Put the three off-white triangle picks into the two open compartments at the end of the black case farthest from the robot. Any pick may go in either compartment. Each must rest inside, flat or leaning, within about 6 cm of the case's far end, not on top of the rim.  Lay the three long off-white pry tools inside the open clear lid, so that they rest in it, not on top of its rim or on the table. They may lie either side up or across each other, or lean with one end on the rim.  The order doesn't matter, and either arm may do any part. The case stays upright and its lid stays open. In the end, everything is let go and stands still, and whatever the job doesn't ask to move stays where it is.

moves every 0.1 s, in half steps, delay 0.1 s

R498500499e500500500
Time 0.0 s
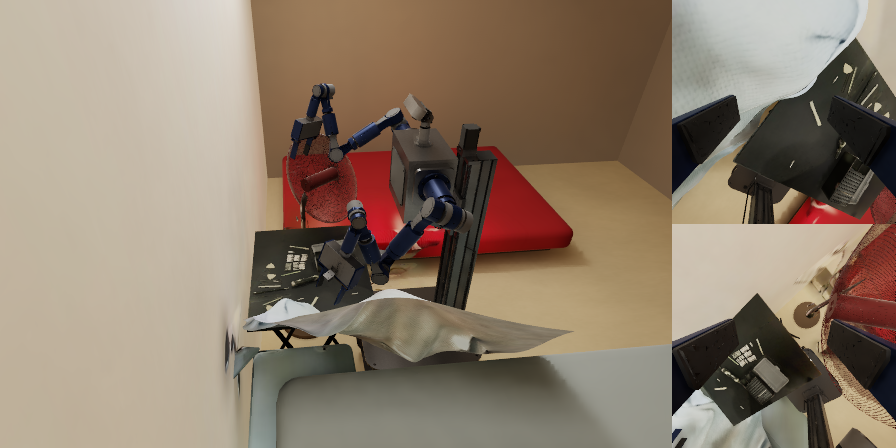C535 R459737726470595498557519580086e502727710 L495777540468595499434479572087e541769558

R495502496501498498500e502498496 L503504499
R489502495503496499500e500496496
R483502494503494497500e500494496
R475502493505494498500e500492496
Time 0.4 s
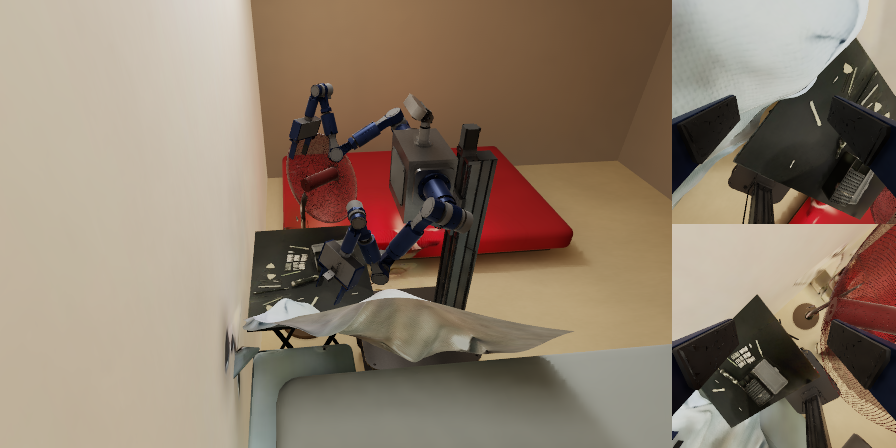C535 R456737726471596499555518581086e502727710 L495777540468595499434479572087e541769558

R467502489507492499500e500490496
R463504485508490497500e500488496
R458504481508488497500e498484495
R454506476508486497500e498484495
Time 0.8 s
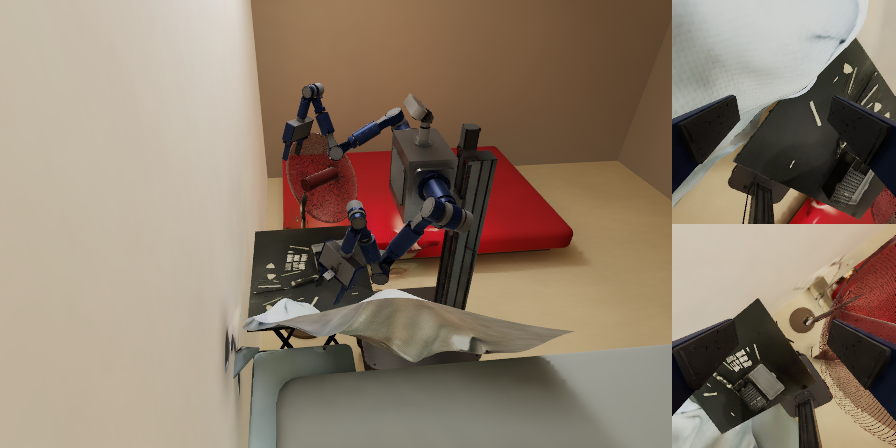C535 R448737724472596503550512586086e501724709 L495777540468595499434479572087e541769558

R450510470508486497500e498482495
R446514464508484497500e499482493
R447518458508484497500e499480493
R447520452507484499500e501482494
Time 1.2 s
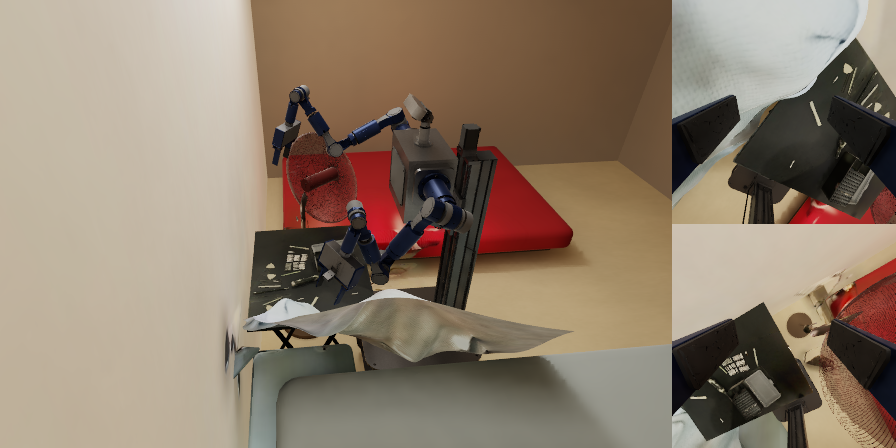C535 R435740717473596507539505592086e501719708 L495777540468595499434479572087e541769558

R449526443507482499500e502480492
R454532437505482498500e502478492
R459538432503482497500e501476494
R466546427503482497500e501476494
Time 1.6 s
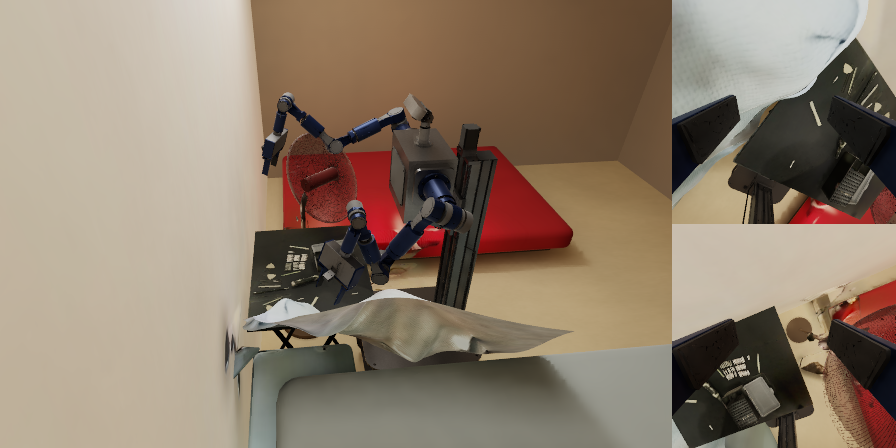C535 R425746706473596507528501596086e501715708 L495777540468595499434479572087e541769558

R473550424502484496500e502476492
R482556424501484494500e502472492
R491560423501486494500e503472495
R502566424498488495500e503478495
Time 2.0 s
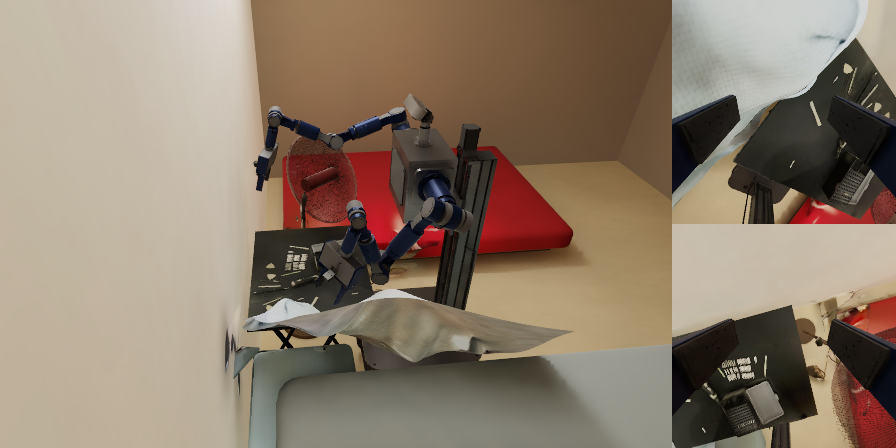C535 R419757690475597505517499599086e501710707 L495777540468595499434479572087e541769558

R513570429496488494500e503482493
R521572435497490492500e503476493
R530572439498494490500e504466491
R540574446498496490500e505472489
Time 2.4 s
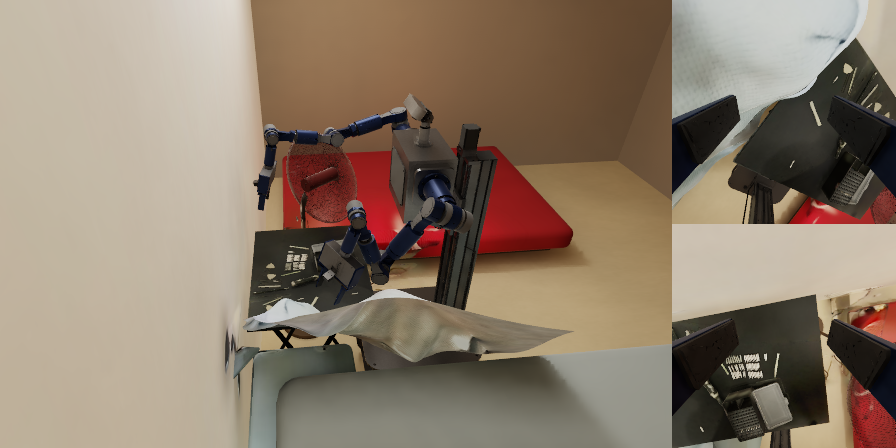C535 R422773676480598501510501599086e501705706 L495777540468595499434479572087e541769558

R543572454496498489500e506478487
R551570462496500489500e506476492
R557568467498500490500e506476496
R559564477498502490500e507484494
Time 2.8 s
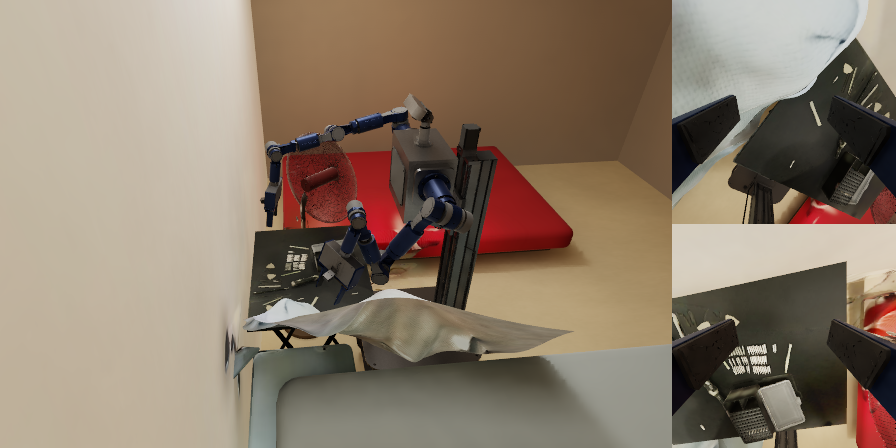C535 R431789667487599498510503599086e502699705 L495777540468595499434479572087e541769558

R560562486498504490500e508482493
R559554492500506491500e508482493
R559550496500506491500e505484494
R555546499500506491500e504486495
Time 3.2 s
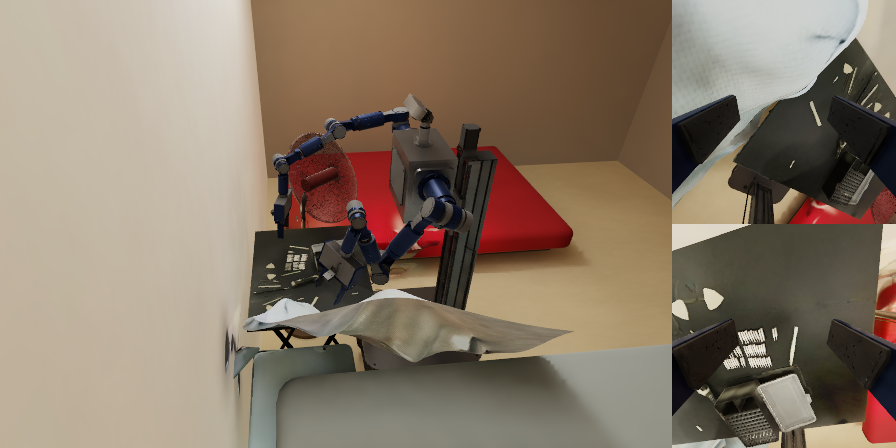C535 R444802665494600497516504599086e503695704 L495777540468595499434479572087e541769558

R552538502501508494500e504486495
R549534503501506494500e504486495
R542528504501504494500e504490495
R535522505500504496500e504492495
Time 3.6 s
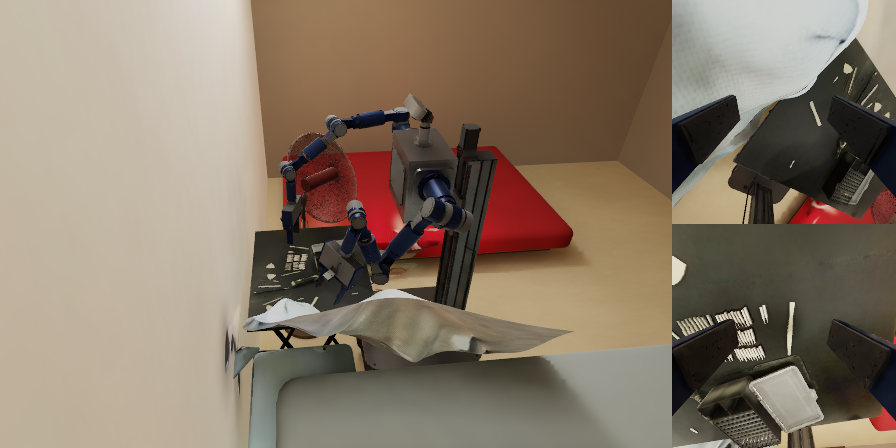C535 R454810666499600497522503597086e504693704 L495777540468595499434479572087e541769558

R531518505502504496500e503492497
R523514502e502496496
R514508498e502498496
R506502496e502498496
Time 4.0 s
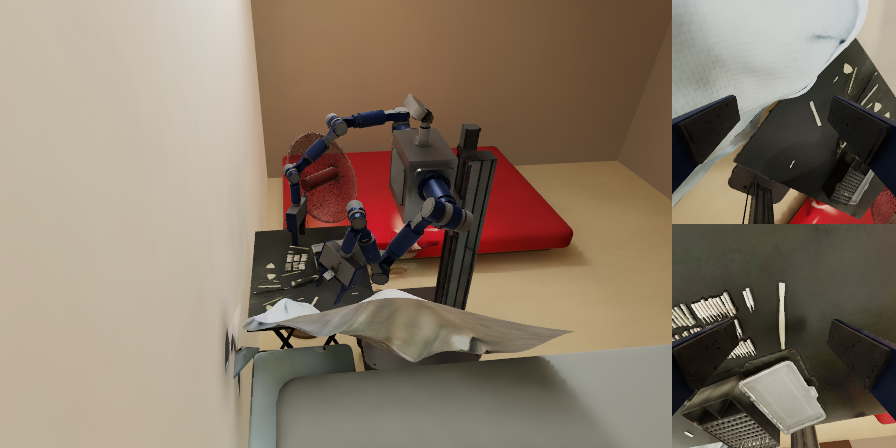C535 R459813668501600498526502597086e504691704 L495777540468595499434479572087e541769558

R503500497
R503500497
R503500495
R503500495
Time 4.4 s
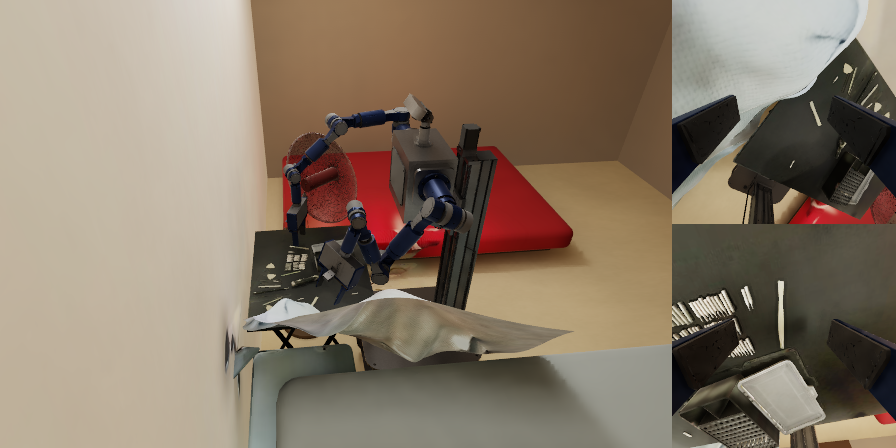C535 R459813668501600498525502597086e504691704 L495777540468595499434479572087e541769558

R503500497
R504500495
R504502495
R503500497
R504500495
R503500495
R503500495
R503502497
R503502497
R503508495500498500481
R502516492500498500481
R502518492500498500471
R503518493501498498476
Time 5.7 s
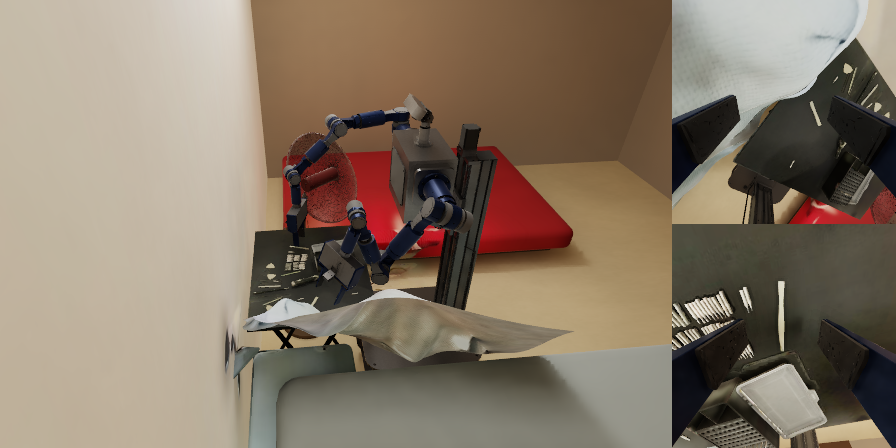C535 R459815668501600498525502597058e504693704 L495777540468595499434479572087e541769558

R503522493501498498475
R503528495500498500480
R504524495500498500495
R504518495
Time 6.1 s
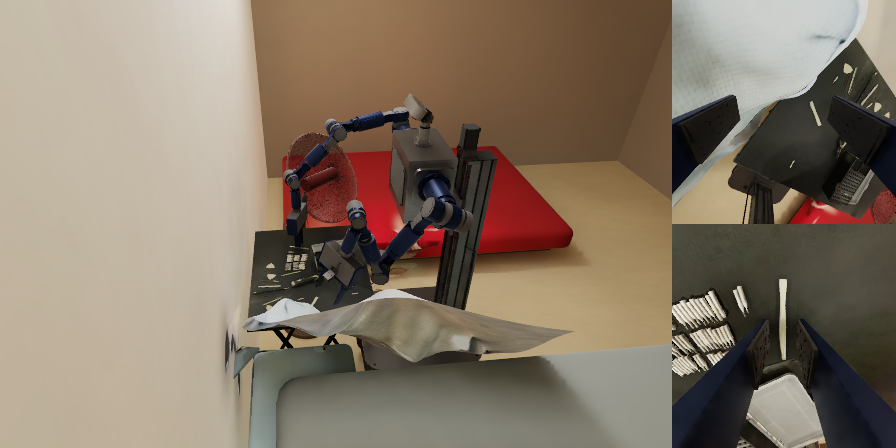C535 R459820667502600498526502597024e503697703 L495777540468595499434479572087e541769558

R503510495
R503504495
R504500495
R504500495
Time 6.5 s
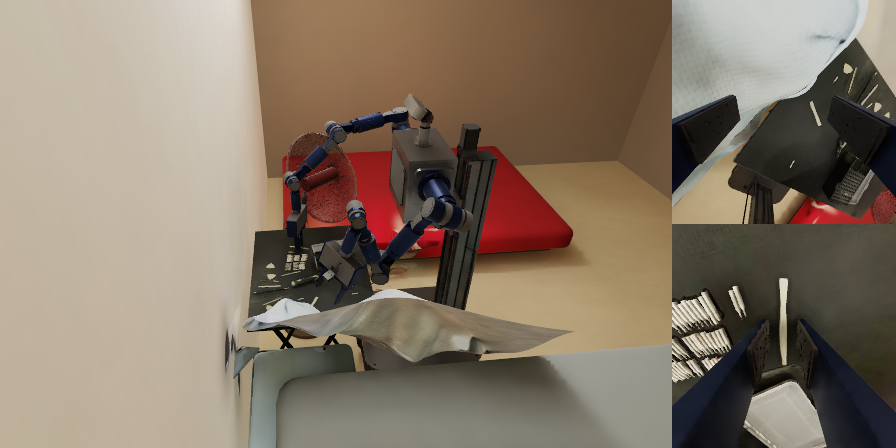C535 R459822667502600498526502597024e503699703 L495777540468595499434479572087e541769558

R504500495
R504500495
R503500495
R503500495
R504500495
R504500495
R503500497
R503500497
R503500495
R503500495
R503504495
R500508496
R502510496
R504512495
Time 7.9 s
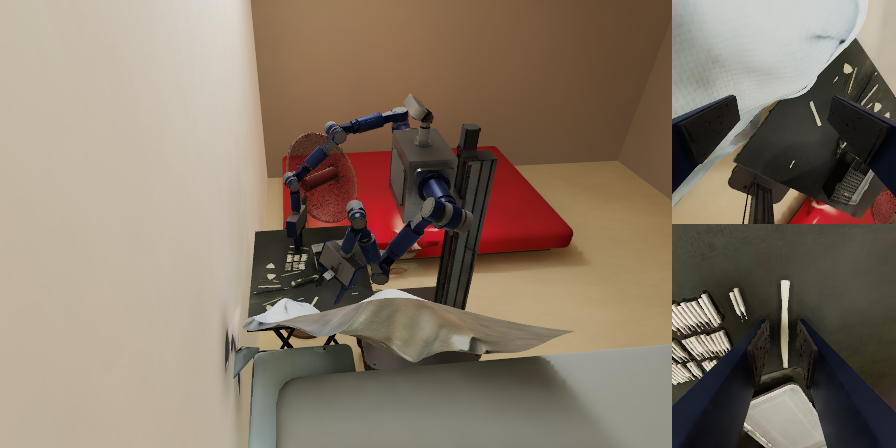C535 R459823667501600497526502597024e503700703 L495777540468595499434479572087e541769558

R504508495500498500476
R504504495500498500476
R503502493500498500494
R501500494500498500494
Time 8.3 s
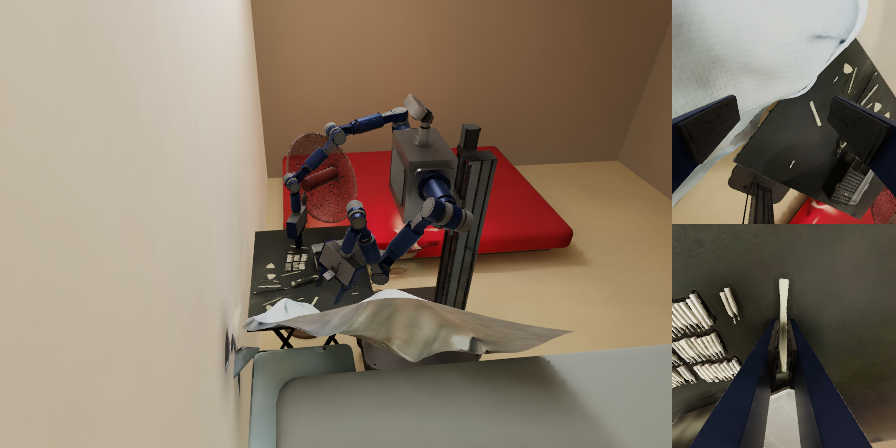C535 R459824668502600498526501597006e503701703 L495777540468595499434479572087e541769558

R503500495500498500494
R503502495
R503502495
R503502495
R502500492
R502500492
R503502495
R503500495
R503500495
R501502494
R501502494
R503500495
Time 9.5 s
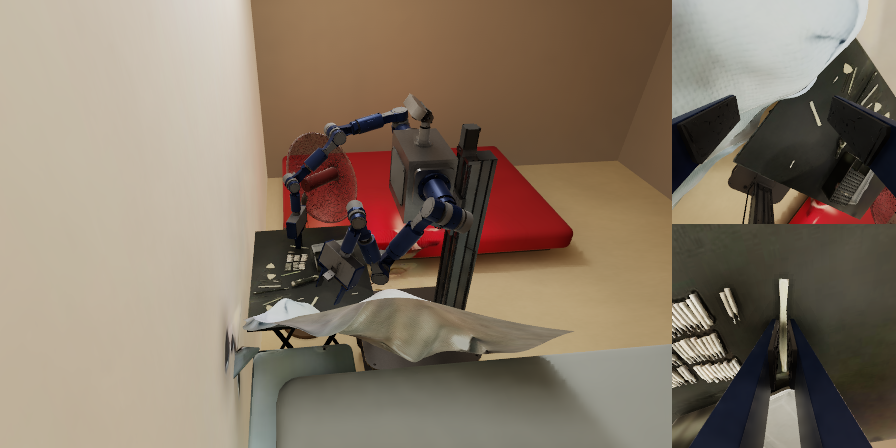C535 R459824668502600498526501597006e503701703 L495777540468595499434479572087e541769558

R503486495
R501472494
R523452493500488500494
R543434493499478502494
